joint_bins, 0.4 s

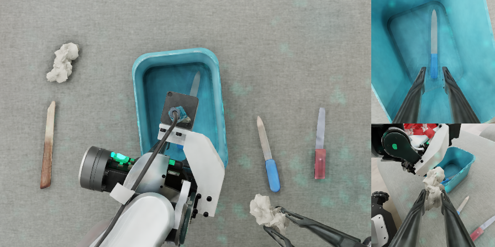R joints 9 -40 15 -29 35 24 21, 210 -101 138, 53 76 -37, 79 -60 -10, 17. L joints -32 -4 -40 26 -18 25 50, 293 -10 32, 47 -18 -86, -27 -96 6, 21. Camera 292 -12 707, 2 0 -100, -3 -100 0

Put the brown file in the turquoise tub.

128 128 128 128 128 128 128 4 131 147 121 61 141 145 184 127
